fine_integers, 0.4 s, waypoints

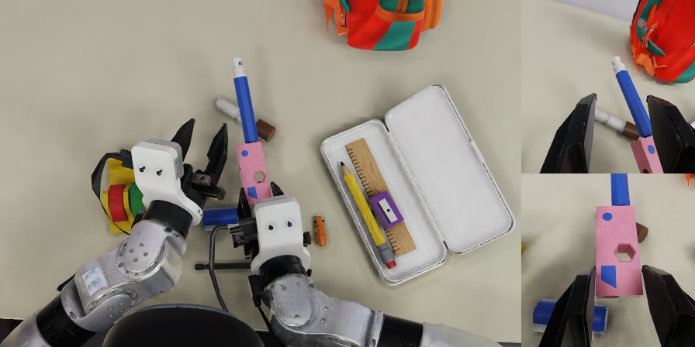R 284 -25 52, 90 28 -34, 27 -96 -7, 30. L 341 37 114, 95 -26 -16, -21 -93 30, 34. Camera 60 -42 913, 28 2 -96, 6 -100 0
28428,-2541,5248,-24002,-2737,-16609,3036,34094,3670,11419,21528,367,17485,3369

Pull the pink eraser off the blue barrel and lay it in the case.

28075,-2350,5342,-23854,-2848,-16655,48,35581,1330,10111,21548,4779,13084,3386
